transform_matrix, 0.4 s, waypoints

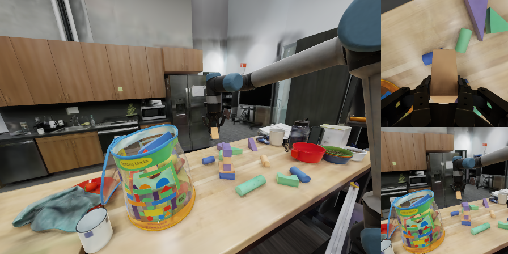R 598 81 217, 0 0 -100, -57 -82 0, 35. Camera 116 563 431, 80 -53 -27, -57 -82 -7
matrix: 0.822 -0.569 0.003 0.598 -0.569 -0.822 -0.001 0.081 0.003 -0.001 -1.000 0.217; gripper: 0.035

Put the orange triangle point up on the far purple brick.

matrix: 0.708 -0.707 -0.004 0.481 -0.707 -0.708 0.001 0.110 -0.004 0.002 -1.000 0.221; gripper: 0.000
